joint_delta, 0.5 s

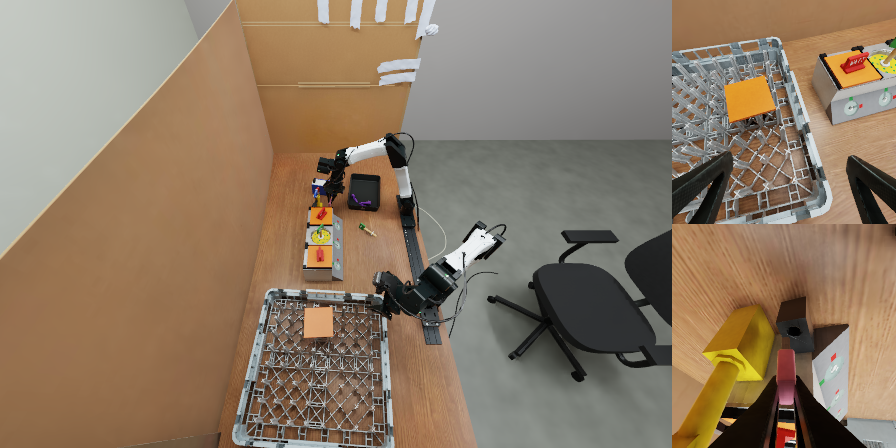R joints -7 110 86 -55 -19 100, 406 -253 113, 22 29 -93, -94 31 -12, 11. L joints 37 56 57 -54 40 42, 254 308 264, 75 -24 -61, -30 -95 0, 89. Camera 379 622 1060, 0 -61 -79, -100 0 0

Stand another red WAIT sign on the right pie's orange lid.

R499501494495484502489 L500500500500500500501
